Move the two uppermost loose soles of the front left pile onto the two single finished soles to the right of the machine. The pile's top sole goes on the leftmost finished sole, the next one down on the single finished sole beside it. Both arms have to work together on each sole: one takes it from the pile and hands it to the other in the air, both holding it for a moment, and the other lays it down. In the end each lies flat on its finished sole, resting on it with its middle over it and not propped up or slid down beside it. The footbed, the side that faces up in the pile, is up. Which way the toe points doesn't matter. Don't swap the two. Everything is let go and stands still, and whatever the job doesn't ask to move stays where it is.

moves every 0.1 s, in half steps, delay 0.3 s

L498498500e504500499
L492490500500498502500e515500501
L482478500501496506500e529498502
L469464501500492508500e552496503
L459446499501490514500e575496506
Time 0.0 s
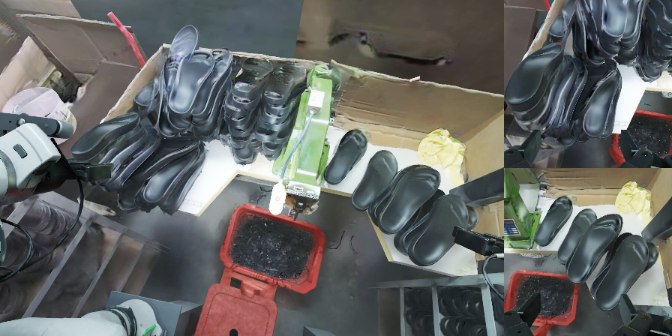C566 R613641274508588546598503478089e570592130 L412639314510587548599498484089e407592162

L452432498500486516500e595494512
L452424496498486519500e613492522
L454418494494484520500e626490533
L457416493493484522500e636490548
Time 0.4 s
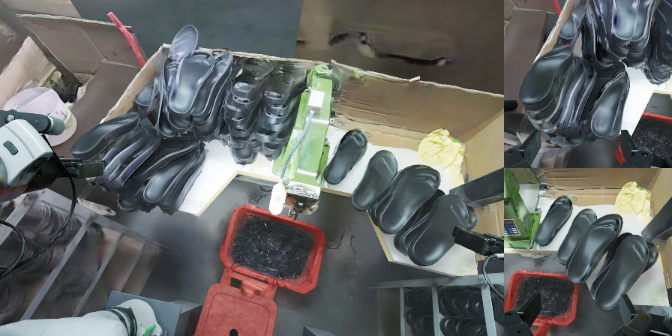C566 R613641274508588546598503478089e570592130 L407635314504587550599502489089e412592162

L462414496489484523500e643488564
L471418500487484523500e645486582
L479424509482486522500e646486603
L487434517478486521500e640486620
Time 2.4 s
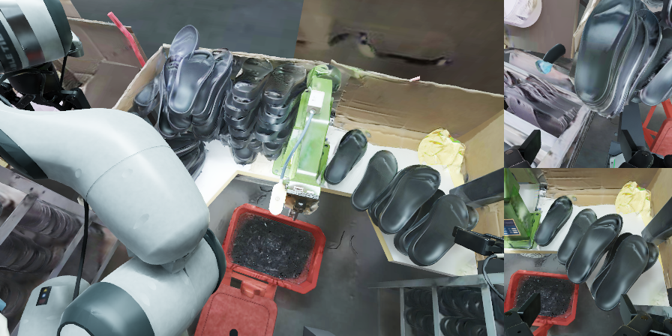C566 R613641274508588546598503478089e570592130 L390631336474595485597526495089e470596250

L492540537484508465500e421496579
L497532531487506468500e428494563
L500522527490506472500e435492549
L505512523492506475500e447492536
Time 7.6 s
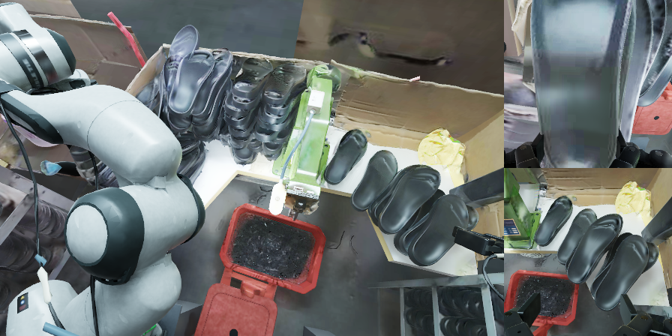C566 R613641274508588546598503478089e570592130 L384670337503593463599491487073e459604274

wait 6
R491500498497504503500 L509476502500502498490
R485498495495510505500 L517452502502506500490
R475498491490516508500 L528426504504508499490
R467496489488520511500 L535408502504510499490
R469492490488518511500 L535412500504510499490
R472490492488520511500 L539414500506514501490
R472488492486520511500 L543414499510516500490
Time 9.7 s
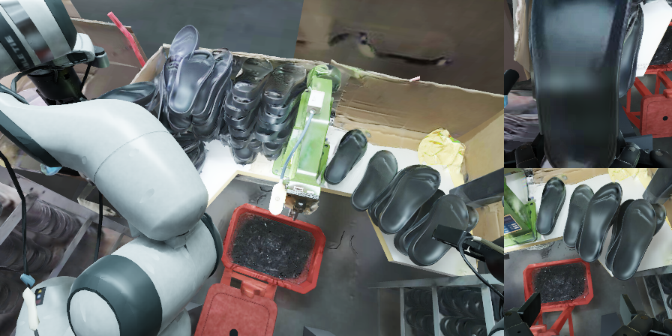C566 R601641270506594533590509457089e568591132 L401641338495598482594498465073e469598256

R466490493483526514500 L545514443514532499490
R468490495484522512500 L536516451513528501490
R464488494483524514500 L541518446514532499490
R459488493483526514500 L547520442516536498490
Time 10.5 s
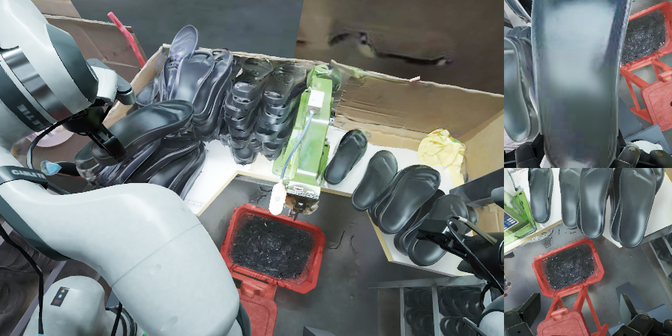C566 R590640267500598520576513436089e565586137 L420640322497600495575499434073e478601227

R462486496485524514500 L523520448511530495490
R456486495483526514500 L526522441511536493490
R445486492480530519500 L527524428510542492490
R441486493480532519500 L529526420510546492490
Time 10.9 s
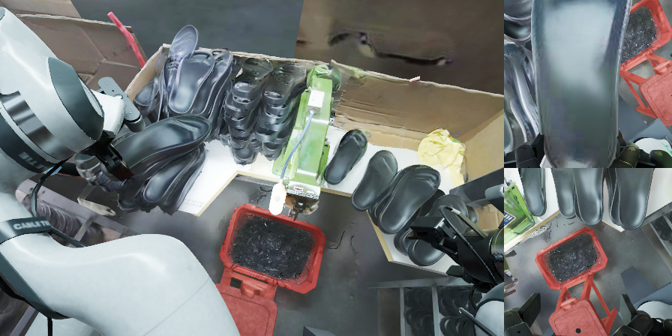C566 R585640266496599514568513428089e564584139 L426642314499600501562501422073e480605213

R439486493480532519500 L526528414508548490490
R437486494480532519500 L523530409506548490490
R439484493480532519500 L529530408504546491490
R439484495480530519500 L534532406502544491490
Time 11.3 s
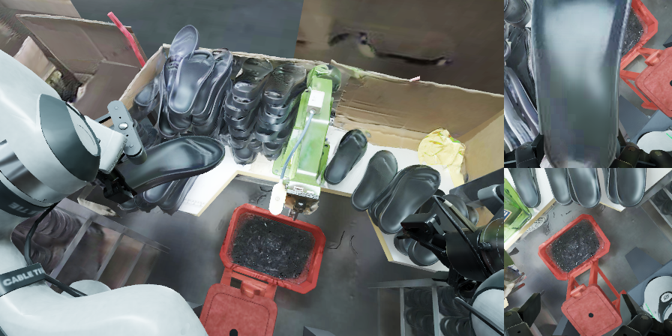C566 R577639264490599507557512419089e563583142 L431643304505600505543502410073e479608200

R452484496483524516500 L530528422501534496490
R454486498485522514500 L540526432500526498490
R455486500487522513500 L552526437500522500490e462544422
R451486499485524514500 L564526439500522498490e455544420
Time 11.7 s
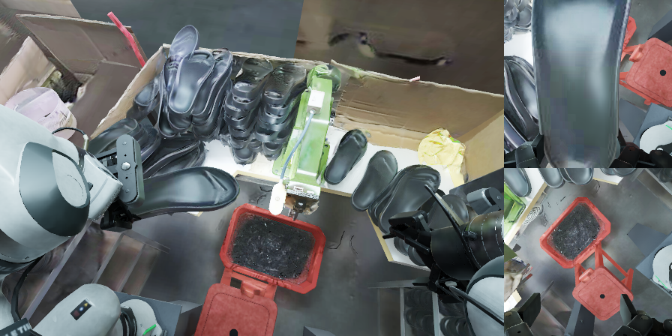C566 R568639263482598502544510411089e563581144 L436646292513599507520504402073e474613186

R447484500485524516500 L577528442500518498490
R445484500487524515500 L584528446499514496490
R443484500487522515500 L586528452499508496490e448538432
R459486499490516510500 L559524468e454520449
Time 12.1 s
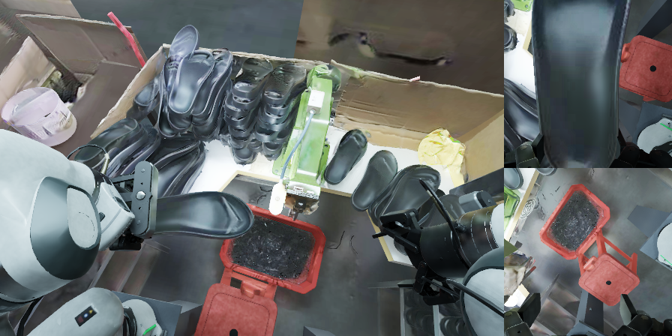C566 R563638262477597499535508407089e562580145 L443649285515599505507504400073e470618176

R455486502490516512500 L561526472496498501490
R448484504491520514500 L569526477498498500490
R435484504489522517500 L583528479498498502490e455508463
R427488504491522516500 L590530480e453506463
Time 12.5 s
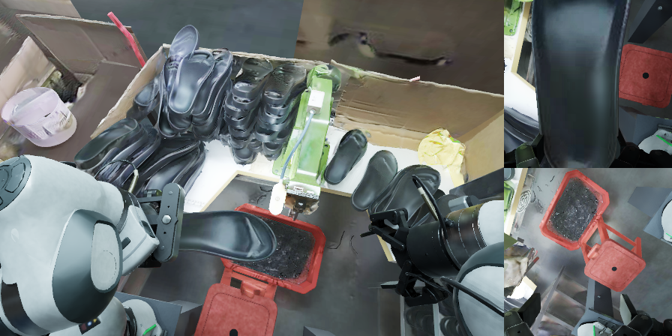C566 R556638262470595498525505403089e562580146 L455651277518598505497505400073e463623166

R421492505491522516500 L594526479499496504490
R417496506493524516500 L598524480
R442496505494518512500 L570516491500494502490e461482482
R442508507498518511500 L569516495501494504490e466478487
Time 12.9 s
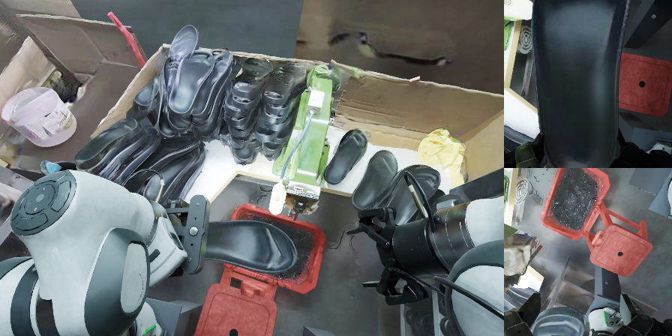C566 R546636263463593498515504401089e561581146 L468654273520598503493505400073e456625160

R437516510498518511500 L574518494498494502490
R425524511499522513500 L593522487496494501490
R422538509498520511500 L600522490497492503490
R430542505500516508500 L597522493497492503490e485458505
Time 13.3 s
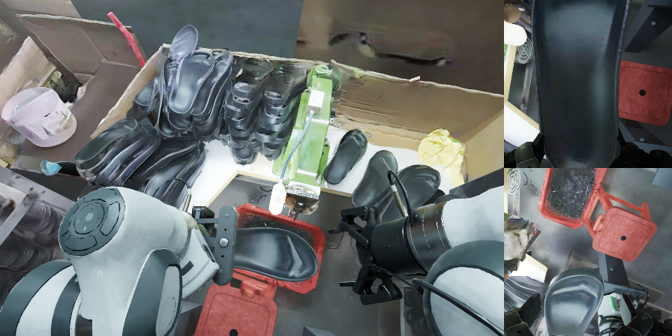C566 R538636263458591497509501400089e560581146 L478656270520598505492506401073e451626156

R441542503500514508500 L587518495495492503490e485452507
R451536503501512506500 L576516491494492501490
R464526504501510506500 L560514493492494500490
R472522504501508504500 L550512495492494500490
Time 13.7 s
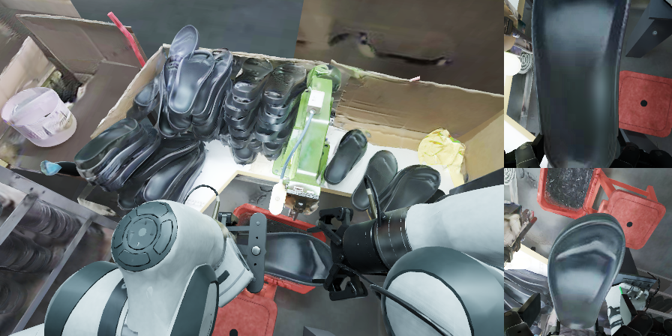C566 R526642265453588500501500400089e558582145 L492658268519598506492508401073e449626155

R476518503501506504500 L545514498494492501490e492454512
R478518503501506504500 L541514499494492501490e492456510
R480516502501506504500 L538512498494492501490
R480516502 L538512496494494499490
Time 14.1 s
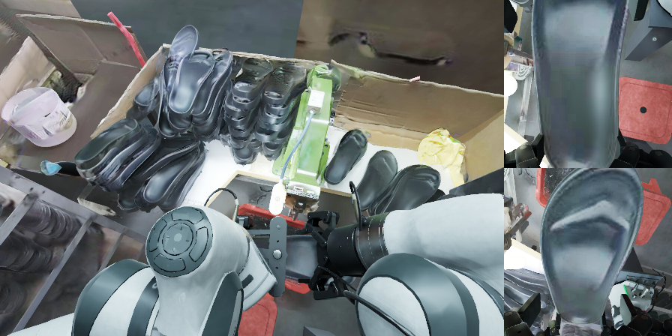C566 R522646265452587501498500400089e558583144 L498659266519598505491507401073e448624155

R480514502 L536512496494494499490
R480514502 L534514498494494499490
R482512502 L533514499494492501490
R484508503 L527512500494492501490
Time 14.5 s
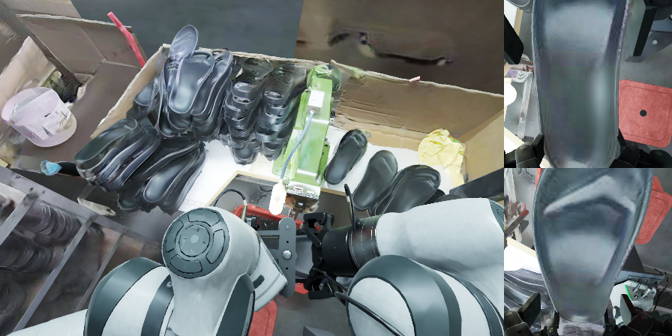C566 R520649265451587501497500400089e558583144 L503659266519598505492507401073e447622155

R486504503 L521510501496492501490
R488502503 L517510502496492501490
R488500503 L515510503496492499490
R488500503 L515510503496494499490
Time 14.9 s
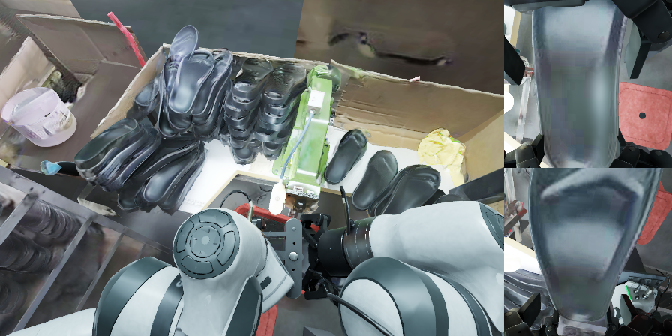C566 R519650265451587502497500400089e558583144 L505660265519598505492507401073e447621156

R490502502 L515510503496494501490
R494502501 L513508501496494501490
L510504500
L506502501
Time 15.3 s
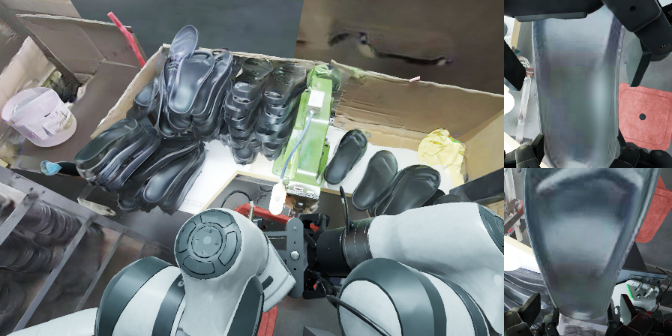C566 R518650265450587502496501400089e558583143 L506660266519598505493507400073e448621156

hold
hold
hold
hold
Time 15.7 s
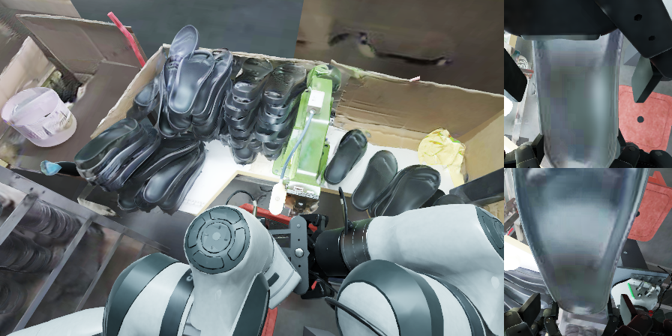C566 R517651265450587503495501400089e559583143 L507661266519598504495505400073e448619156

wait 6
R498498500
R494496501
R492502502
R490506502
R486514501
R484522502
R482528500
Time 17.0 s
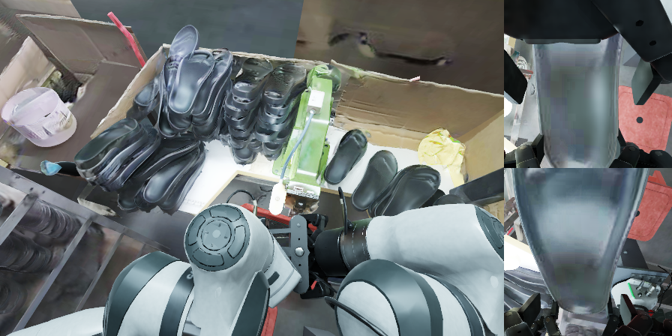C566 R517651265450586503495500400089e559583143 L507661266519598503495504400073e447618157

R482532500
R487524499
R489522498
R491518498
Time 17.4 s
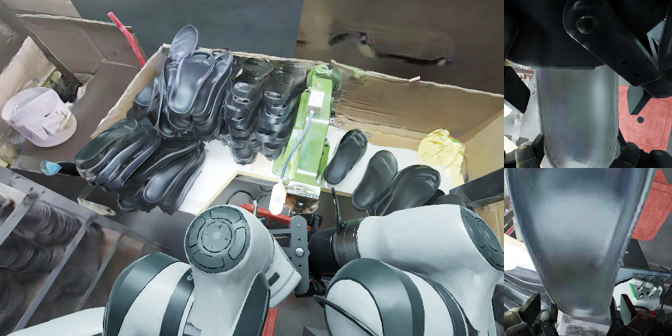C566 R515653266450587503495500400089e558582144 L507661266519598504495505400073e448619157

R489520498
R493516497
R494516499
R494516499
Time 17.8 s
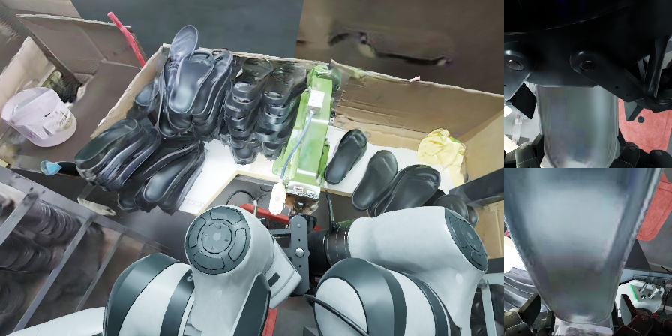C566 R513656266450587503495500400089e558582145 L507661266519598504495505400073e448619157

R492518500
R491516498
R495510497
R498506498
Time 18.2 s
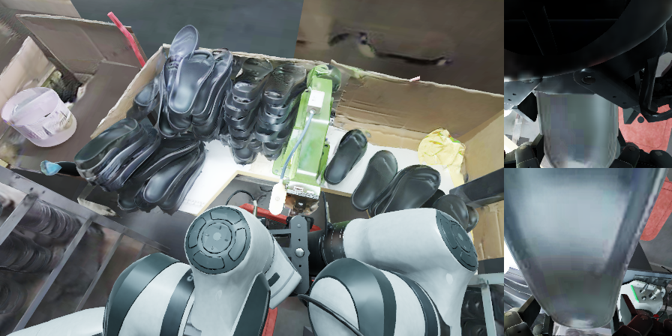C566 R512658266450587503494500400089e558582146 L507661266519598504495505400073e448619157

hold
hold
hold
hold
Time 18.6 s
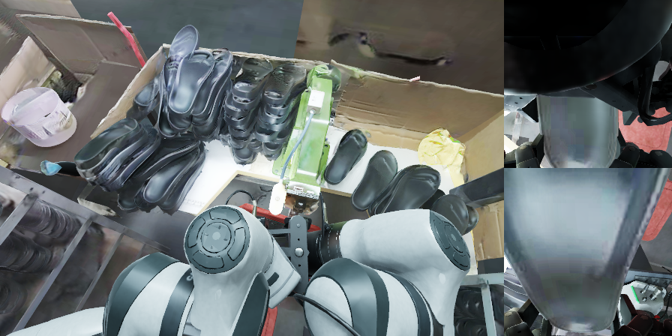C566 R511660266450587503494500400089e558581146 L507661266519598504496505400073e448619157

hold
hold
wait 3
R500500500500500500460
R500500500500500500460
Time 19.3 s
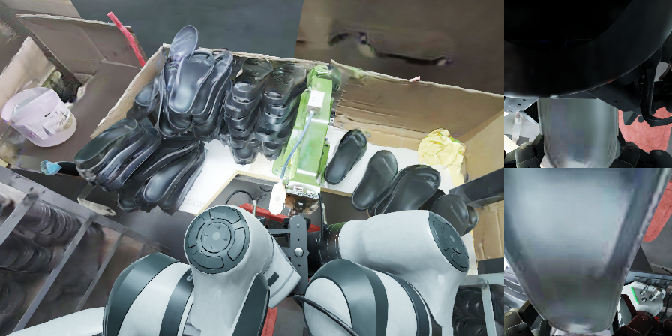C566 R511660266450587503495500400089e559581146 L507661266519598504496505400073e448619157

R500500500500500500460
R500500498500500500460
R500500498500500500460
R500500498500500500460
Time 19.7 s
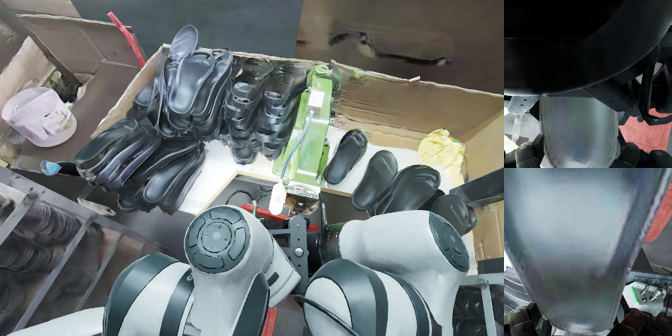C566 R511660266450587503495501400080e559581146 L507661266519598504495505400073e448619157

hold
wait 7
L500498500500500500516
L500498500500500500516
L500498500500500500516
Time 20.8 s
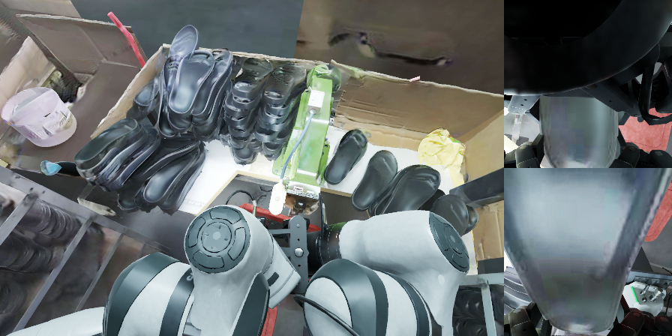C566 R511660266450586503495501400080e559581146 L507661266519598504495505400073e448619157

L500498500500500500509
R503496503
R503494503
R503494503
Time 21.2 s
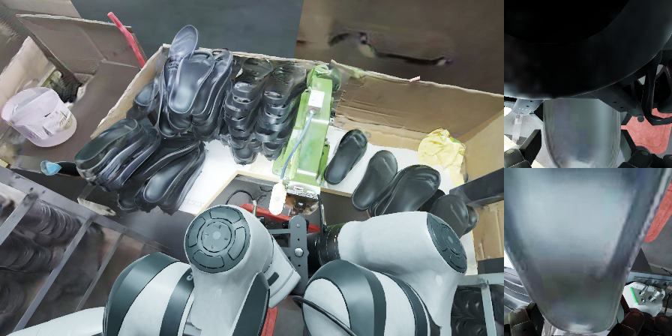C566 R511661265450587502496500400080e559581146 L507661266519598504495505400089e448619157

R503496503
R503496503
R503496503
R503498503
R503498503
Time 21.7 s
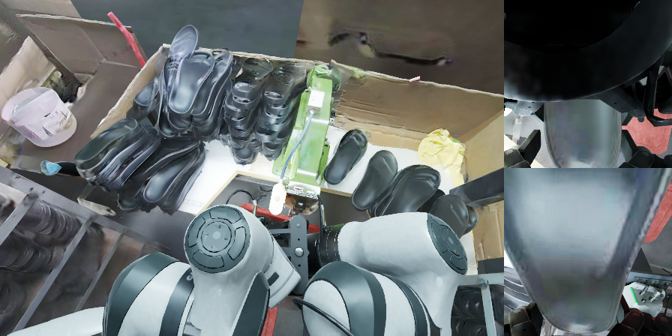C566 R511660265450587503496501400080e559582145 L507661266519598504495505400089e448619157

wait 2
L480486504
L462474513497500503500
R520502496498498498490 L445462529494498510500
R537504492500494498490 L436460543491498514500
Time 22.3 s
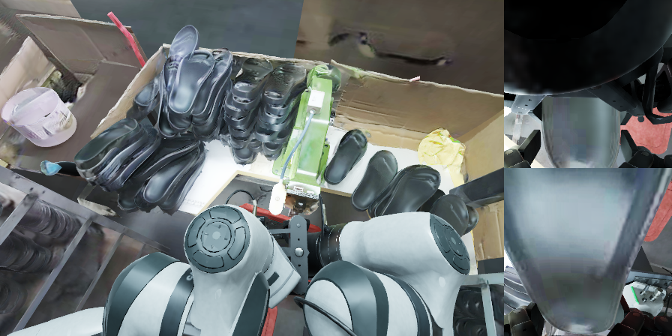C566 R511660266450586503495501400080e559582145 L507661266519598504495505400089e448619157

R544504488500492498490 L446466545489500515500
R562508482499490496490 L455468555485500518500
R575510479499488494490 L461470562484500522500
R583510477499486494490 L462468568483498524500
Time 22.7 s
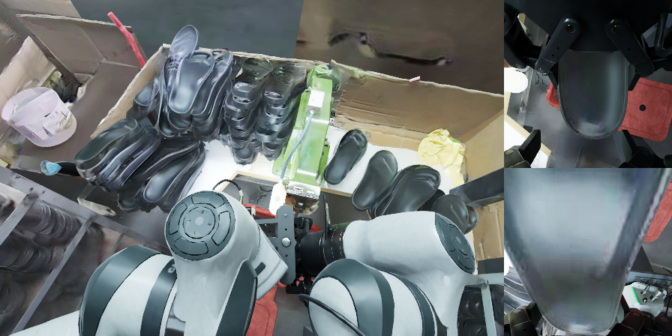C566 R513660266449586503495501400080e559581145 L498656271513599505497505400089e450616159

R591512478499482494490 L465470573481498527500
R598514480499480494490 L468476579480498529500
R598514482499478494490 L473480580478498530500
R598518490499476494490 L472482578479496527500
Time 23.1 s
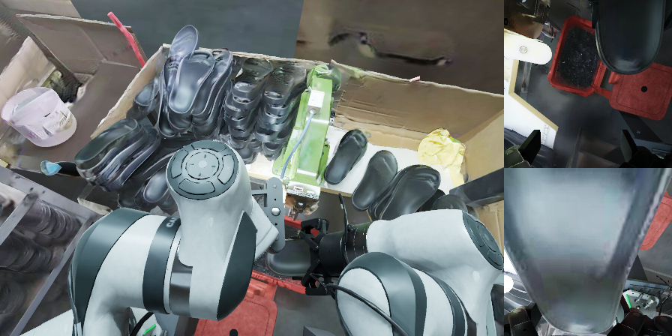C566 R523661265450587501500501400080e560581146 L489651280502600502500502400089e458609169

R596520497497474495490 L470482578479492525500
R595522501495474495490 L468480575480490523500
R591524514495470497490 L463482574482486518500
R586524526493468497490 L460482570483482516500
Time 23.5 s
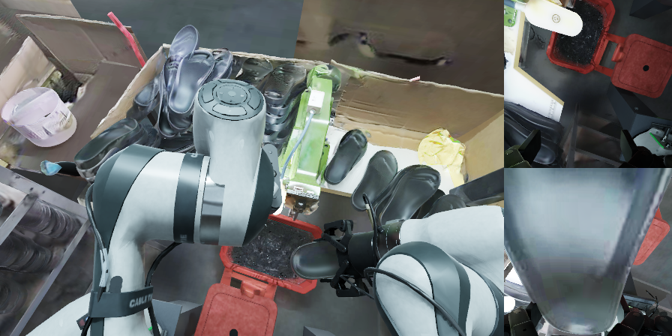C566 R536662264452588499507502400080e560580147 L483648292488599495504496400089e465602182

R582522537493464497490 L460484568485478514500
R573526553493462497490 L457484565486474511500
R567528569494460499490 L457486563488470509500
R561532579496462499490 L456486559488470509500
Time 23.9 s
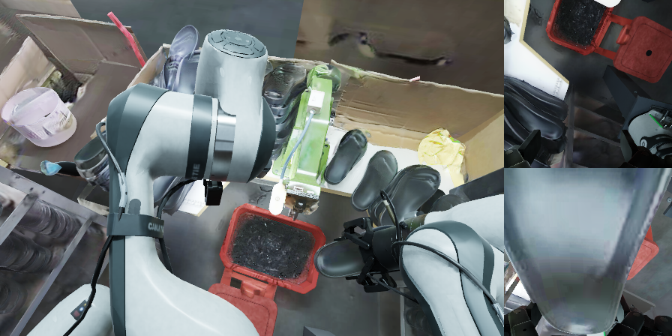C566 R552666265455589493521503402080e561574156 L473645305476596487513490401089e471597200

R551536589496462499490 L455488555489468505500
R542538597496462499490 L456490553491466504500
R535538601496462499490 L458490550492466502500e489482589
R527538605496462499490 L459492546494466499500
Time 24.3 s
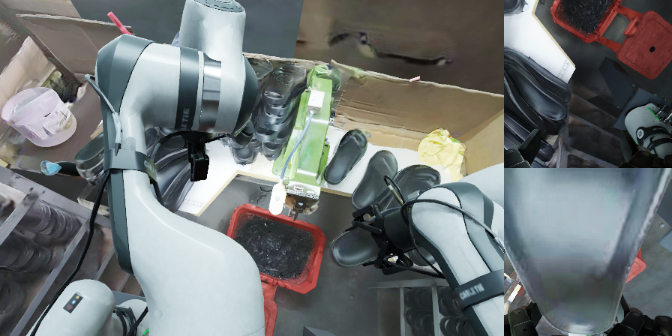C566 R561669271458589486535502406080e566568170 L464643314473594480527488404089e473595213

R524540605498464498490 L459494544496466499500
R522542606498464498490 L460496542496466499500
R519544604498466498490 L460498540497466497500
R517546605498468498490 L458500540497466495500
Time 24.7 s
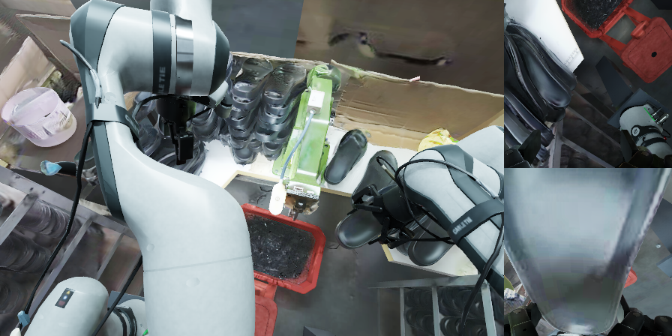C566 R566674283461589479549501413080e574564190 L454641323475593473543486411089e473593226

R515546605498470498490 L457502538497466495500
R513548606500472498490 L453506537496464493500
R511548606500474498490 L451508536496464493500
R509548605500474498490 L453510535498464492500
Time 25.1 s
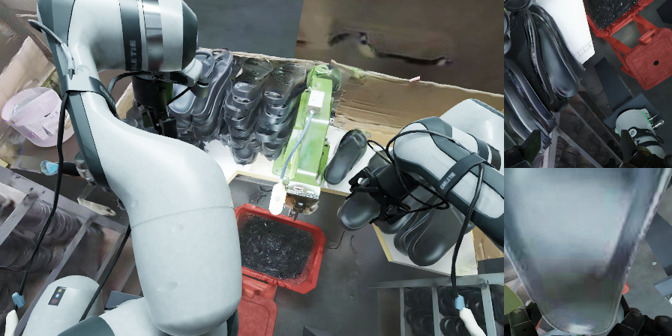C566 R571680298464589472562500422080e583566210 L442639329479593469560487421089e471593237

R509548603500476498490 L450514534498464492500
R507550603498478498490 L448516532500464492500
R508548599498478498490 L448518532500466492500
R509548596498480498490 L445522531500466490500
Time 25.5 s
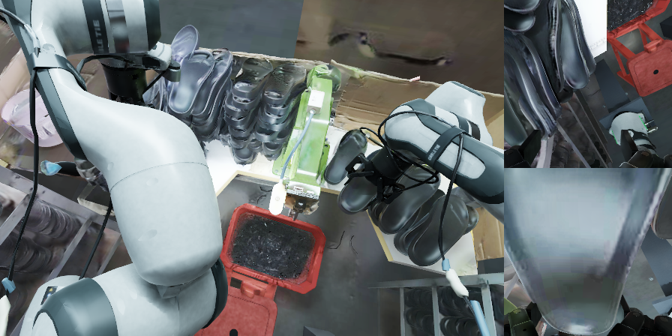C566 R574687311467589469570500428080e589571225 L430640334484592465574488434089e468592247

R509548594496480499490 L443524531500466490500
R511548594495482497490 L443526529502466489500
R511548594495482497490 L441528528502468491500
R509550596495484497490 L441530528502468491500
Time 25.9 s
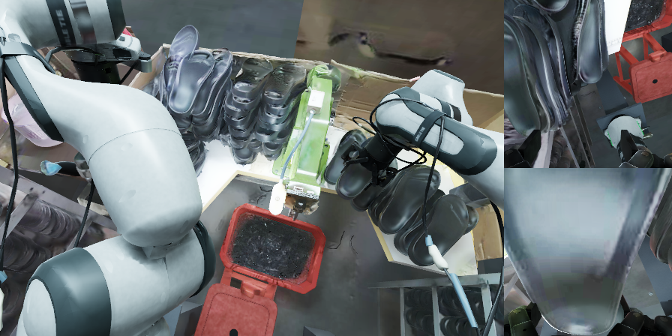C566 R577694324470589467574501433080e594580239 L416641337490592463584488448089e463592255

R509552596497484497490 L439532528505470493500
R507546587497486497490 L439534530505470493500
R504538573497488497490 L443534529505474493500
R502528557497488497490 L451532529507476492500
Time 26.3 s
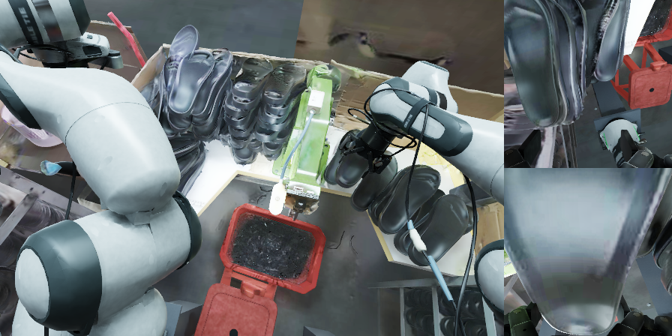C566 R579700335471589465577500437080e597590249 L404644338496592461591487461089e459592262

R500520547497490497490 L463528529507480494500
R500512535499490496490 L482522529507486494500
R497506523499492496490 L490520529507490494500
R495500515499492494490 L496520530507492496500
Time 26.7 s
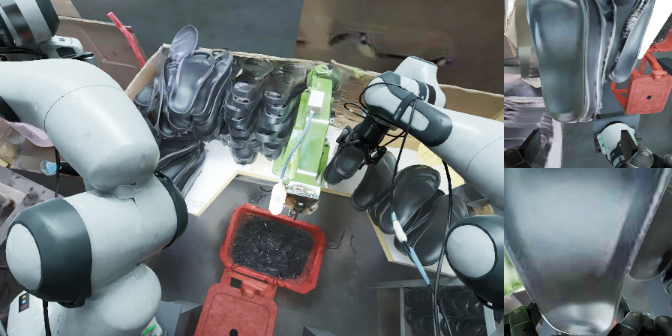C566 R581707345472589464579500439080e597602259 L392647338503592460596486474089e453593269

R495498507499492494490 L496520530507492496500
R495496505499492494490 L498520527507492494500
R495496503499492494490 L498520527507492494500
R495496503499492494490 L498520527507494494500
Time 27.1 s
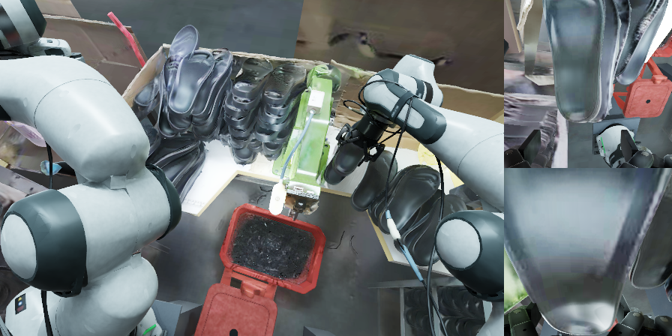C566 R581709348472589463580501440080e597607262 L386649339505592461597486481089e450593272

R495498503499494496490 L498518527507494494500
R497500503 L500518529507494494500
L506516527507496496500
L510514528507498496500
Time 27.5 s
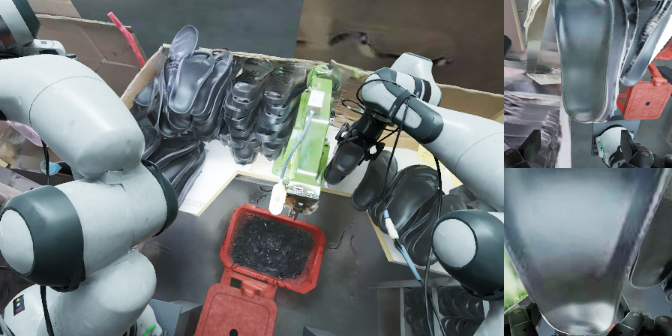C566 R581708349474589462581499441080e597607262 L383650338507592461598486484089e449593274

L514514528507498496500
L516514527507498496500
L516514527507498494500
L516514527507498494500
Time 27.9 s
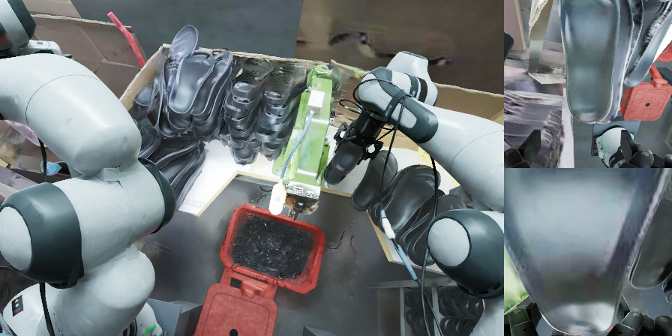C566 R580708349475589462582498442080e596608263 L381650339507592461598486485089e448593274

L513512522505500495500
L507506515
L504500507
L501498504
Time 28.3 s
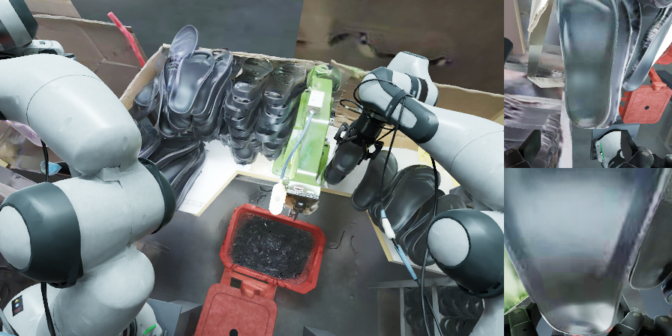C566 R581709349475589462582498442080e596608263 L382652341508592463598485485089e448593274

hold
hold
hold
R496498499
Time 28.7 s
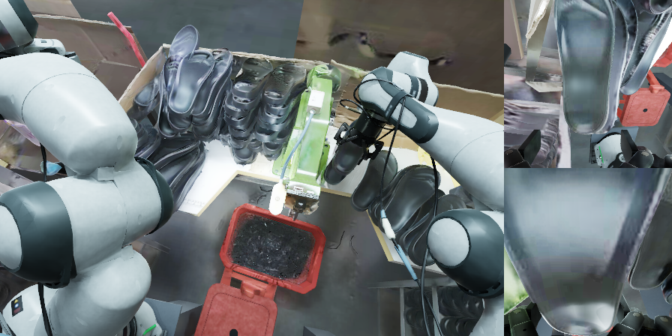C566 R581709349475589462582498442080e596608263 L383652342509593464598484485089e447592274

R496498499
R496498499
R498500498
hold
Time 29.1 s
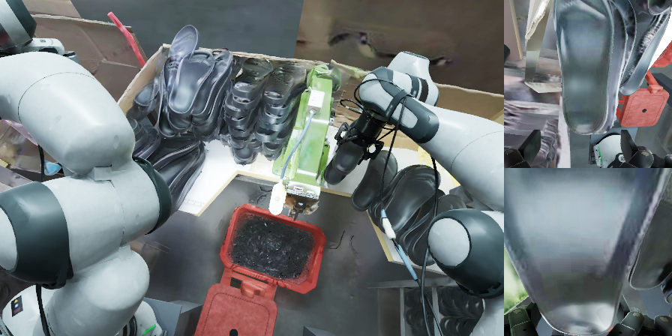C566 R581708349475589462582498442080e596608263 L383652342510593464597484485089e446592274

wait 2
R499514496 L500514492
R499526496 L501526485498500498500
R499546496 L503548477
R498562498500502500490 L506564470
R498572502 L509574465
R501570506 L511572465
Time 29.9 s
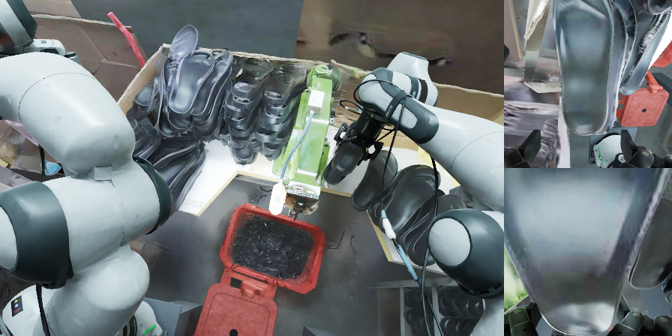C566 R580709348475589461582498442080e596608263 L383653342511593464597483485089e447592274

R502556508 L510558469
R504546509 L506550472
R507538511505502497490 L503542475
R507532511505502497490 L501536477
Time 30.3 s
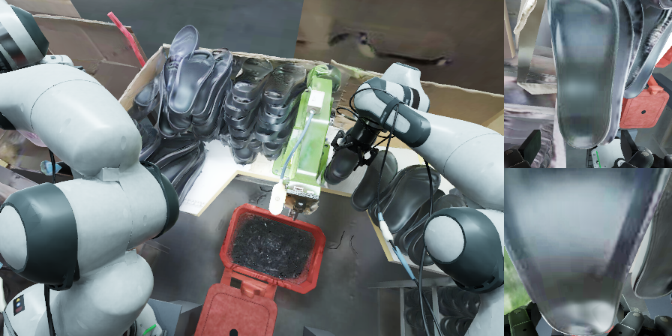C566 R580717347474588460581498442080e596611264 L384662339512592463598482487089e449593273

R507530511505502497490 L501532479
R506530509 L501530479
R506530509 L502528481
R506526509 L500524484
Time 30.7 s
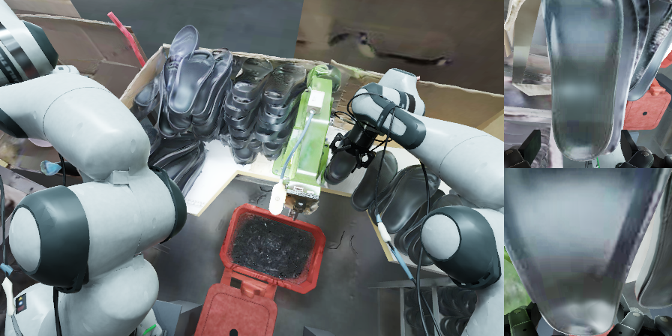C566 R580722347473588460581498441080e597613265 L385667337512592463598482487089e452594272

R506526509 L500524484
R506526509 L500524484
R506524509 L500522484
R506520509 L501518485
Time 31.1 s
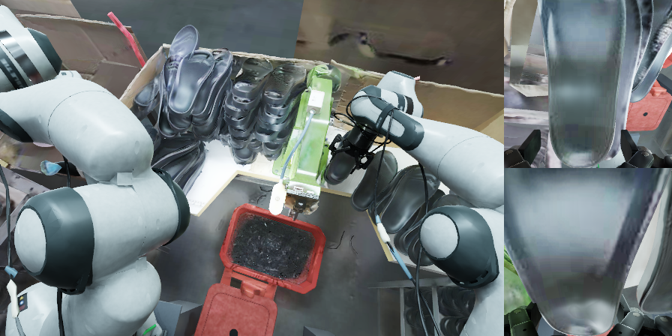C566 R580724347473588461581498441080e597614265 L385669336512592463598482488089e453595272

R506518509 L499514488
R506514509 L499512488
R504512507 L499510488
R501508504 L500508490
